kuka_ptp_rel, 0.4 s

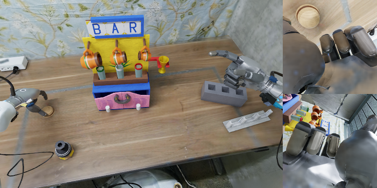R joints -79 -40 32 -110 56 -6 52, 423 -280 400, -11 98 19, -95 -16 27, 92, tips -68 -109 234, -70 -222 234, -22 -139 139, -2 -145 133, 13 -153 127. L joints 37 27 -8 -75 73 -29 -33, 634 387 56, 1 4 -100, 99 14 1, 80, tips -62 126 218, -65 222 219, -21 150 135, -3 156 125, 14 163 110. Camera 108 26 793, 57 -12 -82, -20 -98 0

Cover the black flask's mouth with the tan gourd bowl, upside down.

R: GRIP(93.6)
L: PTP_REL {A1 -2.89, A2 0.71, A3 0.38, A4 5.15, A5 -0.22, A6 -1.44, A7 1.54}
L: GRIP(82.4)
